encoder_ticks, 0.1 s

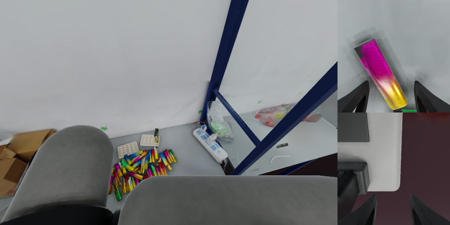R joints 54 19 1 -102 1 45 0, 67 -198 -167, -1 0 -100, 1 -100 0, 38. L joints 8 44 4 -91 15 68 -27, 374 439 13, 8 -1 -100, -4 -100 1, 50. Torso joints 720. Base. Camera 64 62 717, 70 1 -72, 0 -100 0
2666,2267,2064,887,2060,2563,2043,38,2134,2551,2098,1011,2218,2822,1743,50,720,0,0,2048

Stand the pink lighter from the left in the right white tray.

2666,2267,2064,887,2060,2563,2043,38,2129,2551,2097,1020,2215,2815,1743,50,720,0,0,2048
